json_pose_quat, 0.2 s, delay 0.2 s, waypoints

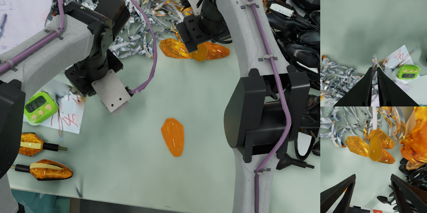R 458 -113 110, 8 -3 -100, 51 -86 7, 73. L 323 108 77, 1 -2 -100, -75 66 -2, 10. Camera 4 -3 839, 36 -4 -93, 13 -99 9
{"right": {"position": [0.458, -0.113, 0.110], "rotation": [0.026, 0.963, 0.265, 0.034], "gripper": 0.073}, "left": {"position": [0.323, 0.108, 0.077], "rotation": [0.001, -0.413, 0.911, -0.010], "gripper": 0.010}}

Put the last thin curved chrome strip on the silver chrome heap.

{"right": {"position": [0.406, -0.105, 0.115], "rotation": [0.025, 0.961, 0.269, 0.056]}, "left": {"position": [0.381, 0.131, 0.082], "rotation": [0.016, -0.470, 0.882, -0.017], "gripper": 0.000}}
